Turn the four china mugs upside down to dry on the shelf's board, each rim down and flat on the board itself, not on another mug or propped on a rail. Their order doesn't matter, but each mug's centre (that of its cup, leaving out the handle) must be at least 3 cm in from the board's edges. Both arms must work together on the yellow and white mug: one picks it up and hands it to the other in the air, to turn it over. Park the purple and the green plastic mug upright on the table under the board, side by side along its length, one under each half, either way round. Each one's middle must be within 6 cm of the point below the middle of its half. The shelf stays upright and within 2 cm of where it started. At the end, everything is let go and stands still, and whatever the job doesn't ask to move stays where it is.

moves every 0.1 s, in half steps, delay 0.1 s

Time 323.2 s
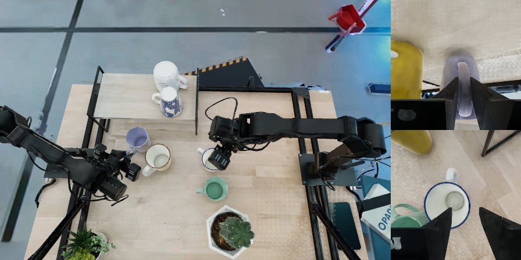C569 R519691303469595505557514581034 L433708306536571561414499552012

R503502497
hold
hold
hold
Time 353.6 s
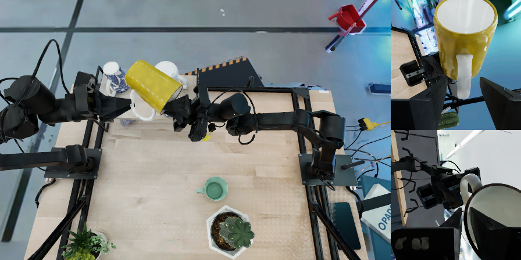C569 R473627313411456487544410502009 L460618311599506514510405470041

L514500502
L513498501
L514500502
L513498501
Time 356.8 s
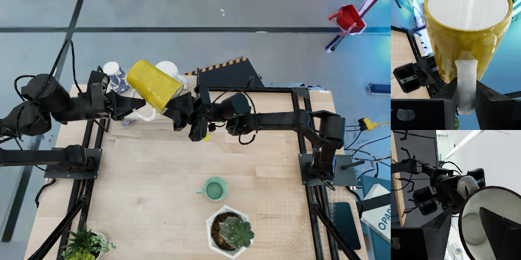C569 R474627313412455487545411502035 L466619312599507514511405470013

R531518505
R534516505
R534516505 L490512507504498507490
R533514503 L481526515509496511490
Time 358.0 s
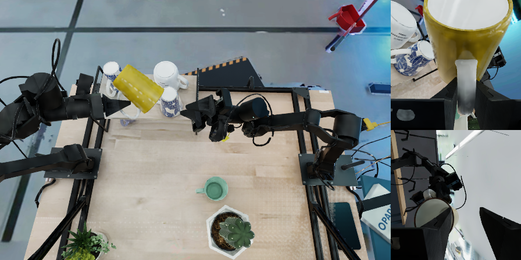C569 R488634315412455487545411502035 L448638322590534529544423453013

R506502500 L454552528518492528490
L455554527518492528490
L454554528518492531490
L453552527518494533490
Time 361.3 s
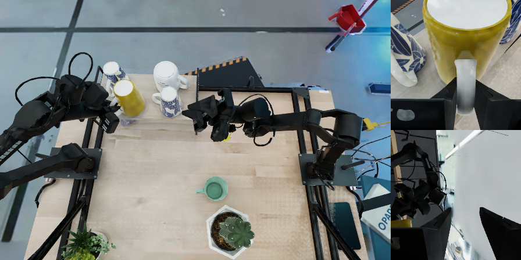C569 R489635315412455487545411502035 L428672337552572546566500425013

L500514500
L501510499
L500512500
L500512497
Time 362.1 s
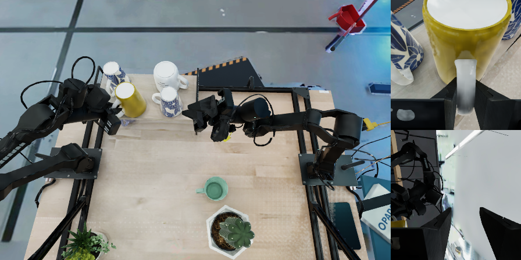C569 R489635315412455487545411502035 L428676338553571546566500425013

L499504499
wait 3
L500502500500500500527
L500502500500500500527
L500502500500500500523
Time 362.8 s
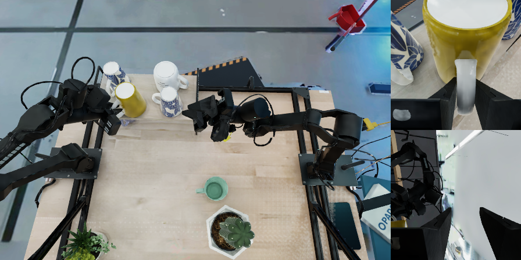C569 R489635315412455487545411502035 L428676338553571546566500425034

L500502500500500500505
hold
hold
hold
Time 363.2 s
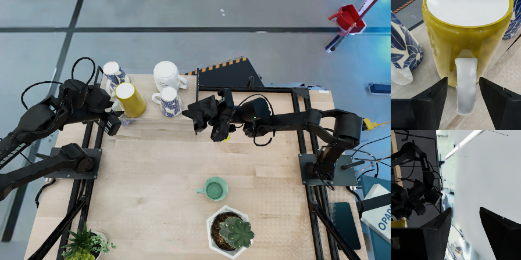C569 R489635315412455487545411502035 L428676338553571546566500425039

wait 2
L484478488
L467458474
L457436462497500500500
L454430456
L488430469483500495500
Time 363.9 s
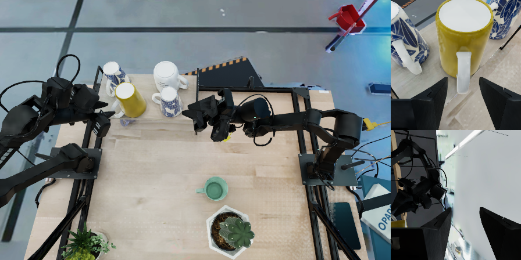C569 R489635315412455487545411502035 L421665331553572545566498425039

L522436485470500491500
L549464489463502492500
L560492486463502498500
L562516479473506505500
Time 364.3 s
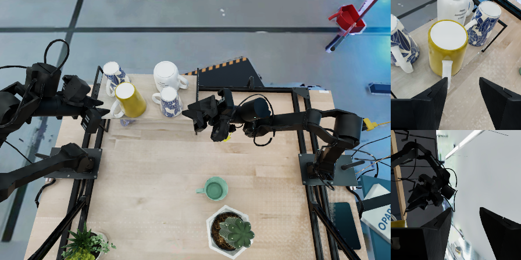C569 R489635315412455487545411502035 L428656327557577529565479427039

L560526474483508509500
L560530474496512510500
L559528476503514508500
L560526474507514507500
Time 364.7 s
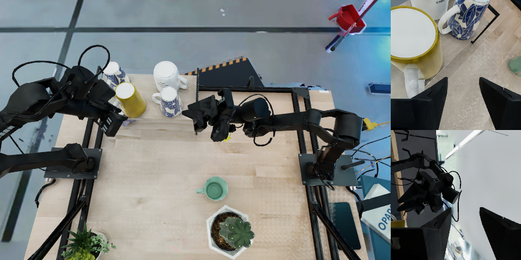C569 R489635315412455487545411502035 L441663323553583519561479424039

L562520476511516505500
L563514471511516503500
L561514470511516500500
L560514463506516500500
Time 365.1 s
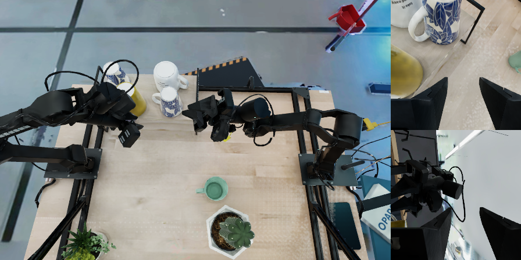C569 R489635315412455487545411502035 L453666317553582520552487415039

L556516459501514501500
L554518458500512500500
L553520459499510499500
L553524459497510497500
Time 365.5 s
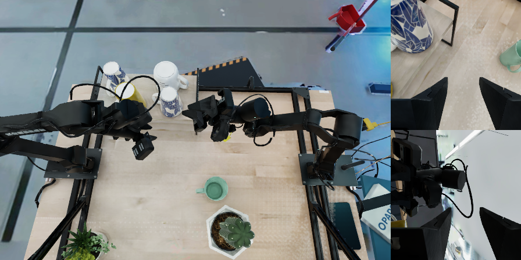C569 R489635315412455487545411502035 L464670308555582515544487411039

L551530460497508497500
L550534462500506494500
L548534461501508493500
L546534458504508493500
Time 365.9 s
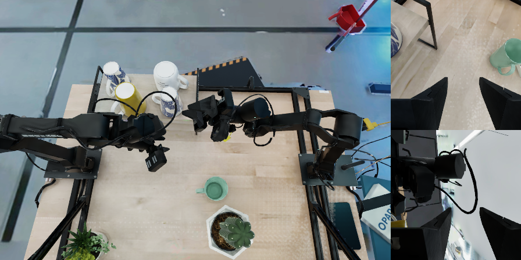C569 R489635315412455487545411502035 L474677301558580512538485409039

L543536455504508493500
L534540452504508493500
L530540451505508491500
L526542450507510490500
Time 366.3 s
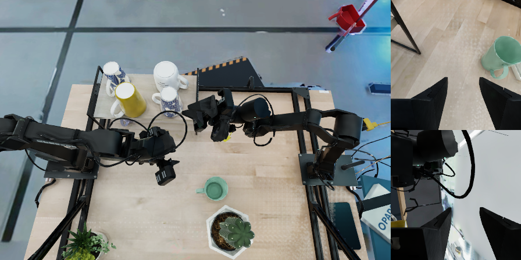C569 R489635315412455487545411502035 L481685291563577511532487406039

L523542447505510489500
L517544447507510487500
L513544449508508486500
L510542454508508486500
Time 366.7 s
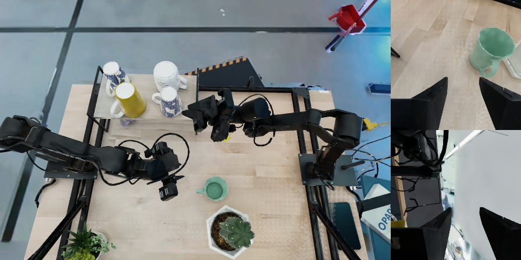C569 R489635315412455487545411502035 L485694281570570510524489403039

L509540459508508486500
L508536466509508484500
L508530469508506483500
L505516483504504490500
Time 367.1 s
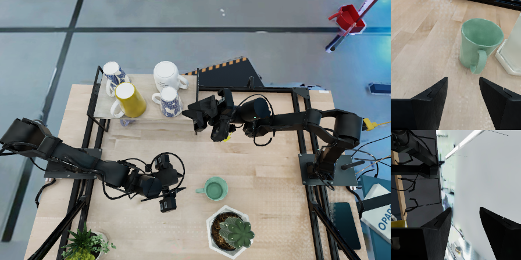C569 R489635315412455487545411502035 L486701273578562509517492402039

L504514487505502491500
L505516486507504487500
L503514489505504491500
L503508491505504491500
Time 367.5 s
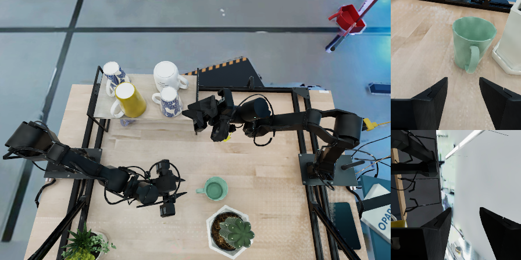C569 R489635315412455487545411502035 L487703270583555509514495401039

L504508490505502489500
L503508489504502490500
L500508492504502493500
L501508493504502493500
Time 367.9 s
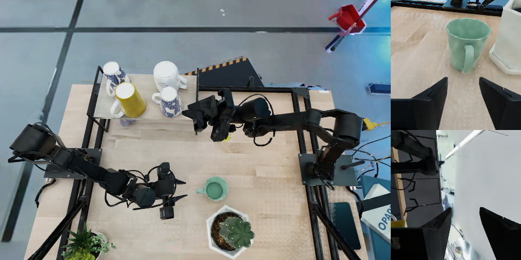C569 R489635315412455487545411502035 L487705269586550509512497401039

L501508493505504491500
L501504496503502494500
L500504497504502496500
L497506494506502494500
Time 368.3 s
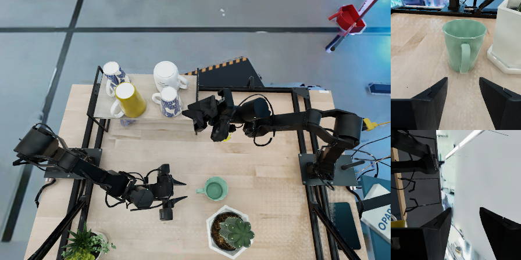C569 R489635315412455487545411502035 L487706268588546509511499401039

L498506496504502493500
hold
hold
hold
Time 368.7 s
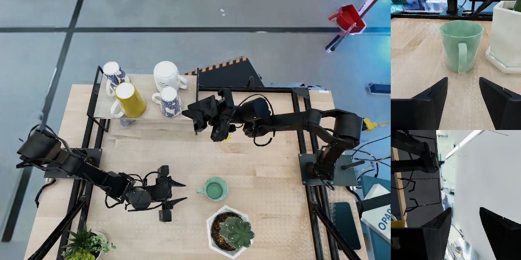C569 R489635315412455487545411502035 L487707267590543508509501400039

hold
hold
hold
L517502500
L533502501
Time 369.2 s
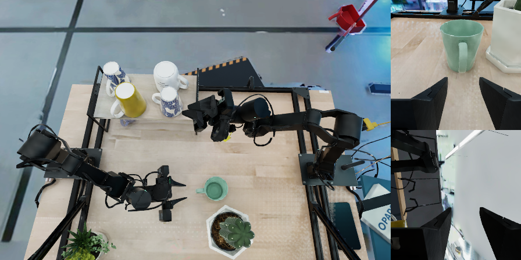C569 R489635315412455487545411502035 L488707267590543509509501400039

L535504500
L530510501
L527510501
L523508502
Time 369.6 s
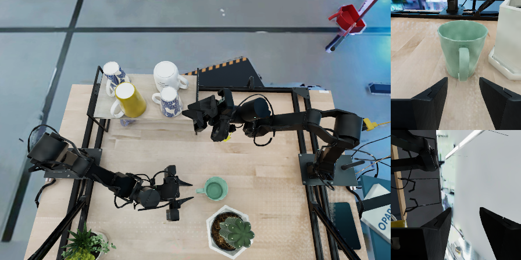C569 R489635315412455487545411502035 L495709267590543509509501400039

L514504500
L511506500
L511504500
L508504500
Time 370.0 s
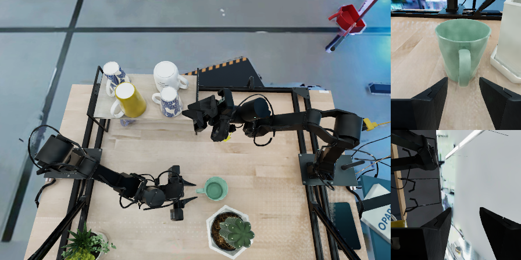C569 R489635315412455487545411502035 L497710268590544509509501400039

L507504501
L510502501
L508502500
L508502500
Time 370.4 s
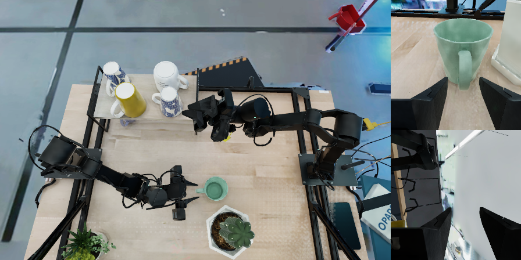C569 R489635315412455487545411502035 L499711268590543509509501400039

L508504500
L506504500
L503500500500498500461
L500500500500498500461
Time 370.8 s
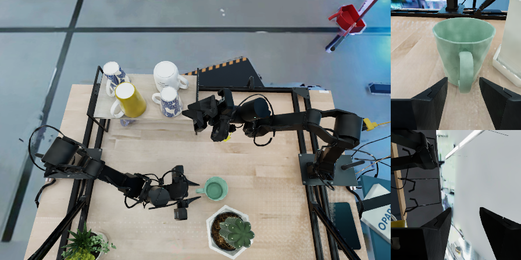C569 R489635315412455487545411502035 L500711268590544509510501400027

L500502500500500500473
L499502499500500500488
L500502500500500500488
L500500500500500500488
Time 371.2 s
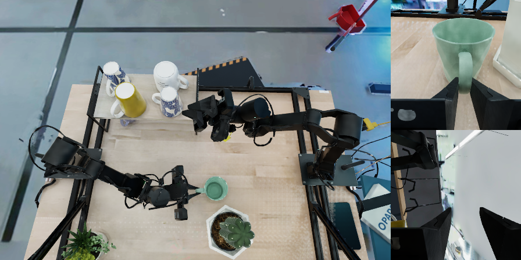C569 R489635315412455487545411502035 L500711268590543509510501400013

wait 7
L500472500
L499444501
L491442521500490500490
L480458542500482503490
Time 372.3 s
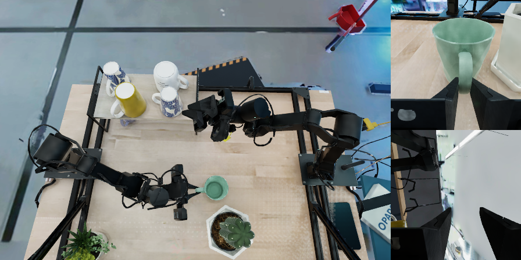C569 R489634315412455487545411502035 L499704269589544510511501401013

L472488553500474503490
L466510559500472503490
L463518562500472503490
L463514559499472501490
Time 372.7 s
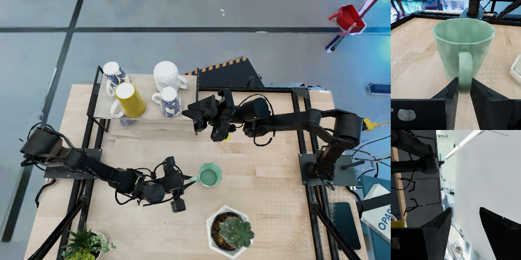C569 R489634315412455487545411502035 L493704280585546527529502404013

L461510559500472500490
L458506559500472500490
L455504556501472499490
L452504554500472497490
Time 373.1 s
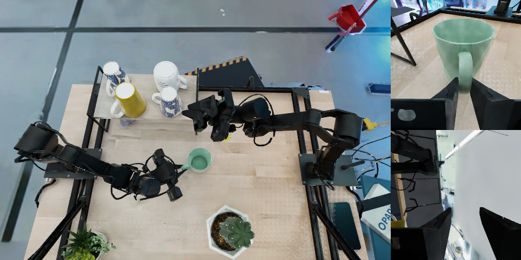C569 R489635315412455487545411502035 L484705292578545543547503412013

L453504544500476497490
L457502536501480496490
L464502529501484496490
L467502526501486499490
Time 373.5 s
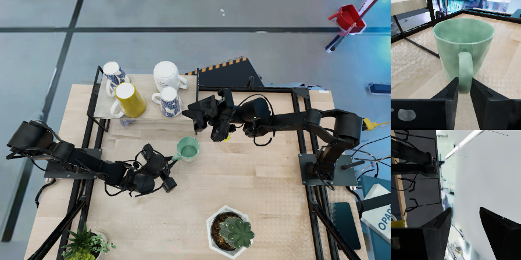C569 R489635315412455487545411502035 L476705299572543555559502420013

L481502515501492499490
L483502512501492499490
L483504512500492500490
L486504509
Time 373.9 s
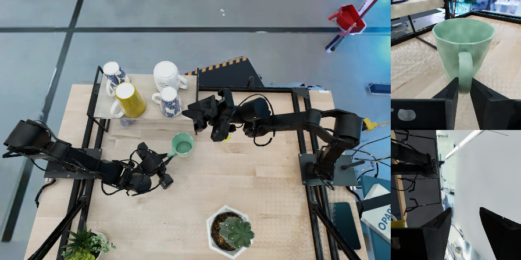C569 R489635315412455487545411502035 L472706302569542559564503423013

L489504509499496499490
L489506509500496500490
L490506507
L493506504500496500490
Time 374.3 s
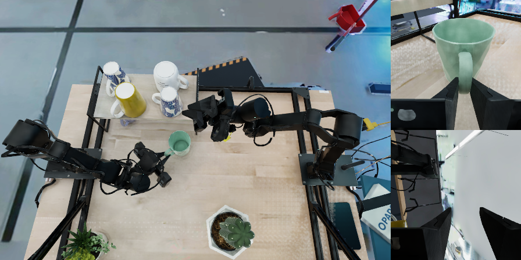C569 R489635315412455487545411502035 L469707304567542561566502425013

L494506506
L494506506
L493506507499496499490
L493506504
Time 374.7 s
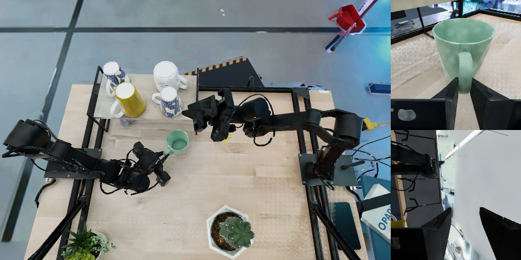C569 R489635315412455487545411502035 L468708304567542562567502426013

L496504504
L497502503
hold
hold
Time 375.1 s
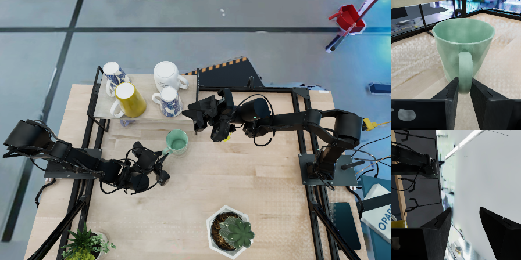C569 R489635315412455487545411502035 L468708305566542562568501427013

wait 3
L502498527499486501490
L504496554497470503490
L505496568499462501490
L503498566499464499490
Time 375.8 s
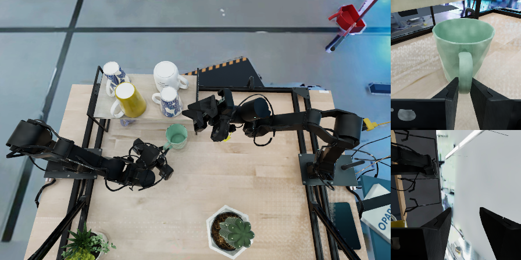C569 R489635315412455487545411502035 L468708313555544572579501439013

L502498562499466499490
L502498562500466500490
L501498554500470500490
L501500548500474500490
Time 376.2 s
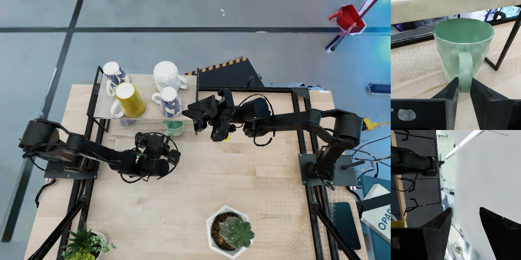C569 R489635315412455487545411502035 L468708325537543582591502458013

L502500541500480500490
L501500537500482500490
L501500520500490500490
L502498516501490499490
